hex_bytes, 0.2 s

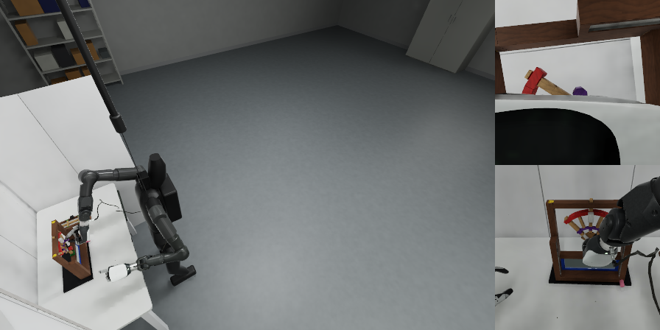R -1168 1466 748, -96 7 -27, 10 99 -8, 19, tips -58 133 172, -53 175 166, -41 122 106, -58 127 97, -85 124 93. L -879 1522 580, -88 44 17, -45 -67 -59, 46, tips -5 119 188, -5 185 181, 5 124 115, 24 130 113, 45 130 116. Camera 1692, 0 72 70, 100 0 0

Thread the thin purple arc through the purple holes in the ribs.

8237FB8037FB7F57FFA8C7F57D580C7F882880780080080080080080080080080080080080080080080078B800800800800800800800800800800800800800800800
